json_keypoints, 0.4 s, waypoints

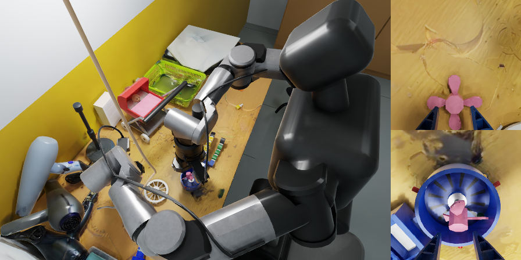R 325 120 60, 0 0 -100, 53 85 0, 29. L 509 232 62, 25 -34 -91, -80 -59 0, 28. Camera 118 469 866, 27 -53 -81, -89 -45 0
{"right": {"points": [325.6, 120.0, 180.3, 312.2, 98.9, 60.3, 338.3, 140.8, 60.2]}, "left": {"points": [479.5, 272.3, 171.1, 489.7, 217.4, 62.2, 528.4, 246.0, 62.1]}}

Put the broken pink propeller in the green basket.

{"right": {"points": [326.3, 120.8, 170.2, 312.6, 99.4, 50.2, 339.2, 142.1, 50.1]}, "left": {"points": [479.4, 272.5, 171.1, 489.8, 217.6, 62.2, 528.3, 246.1, 62.0]}}
